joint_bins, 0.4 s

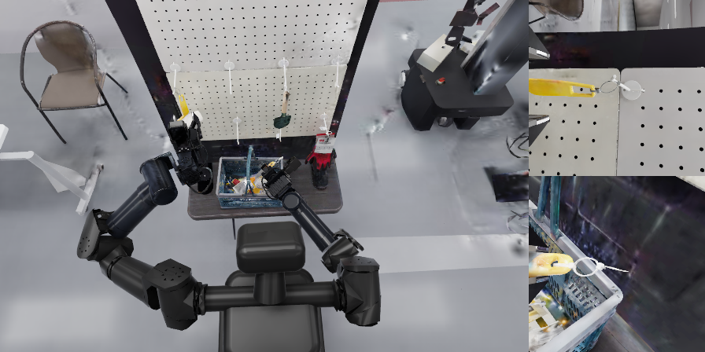R joints -26 -7 39 -74 -88 1 -40, 593 -2 163, 75 25 -62, -37 -62 -69, 22. L joints -50 56 -31 -130 92 33 74, 546 257 607, 98 19 -9, 19 -98 0, 53. Camera -81 -1 1400, 46 1 -89, -2 -100 -2

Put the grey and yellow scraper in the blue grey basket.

115 139 141 170 94 116 156 0 128 128 128 128 128 128 128 129
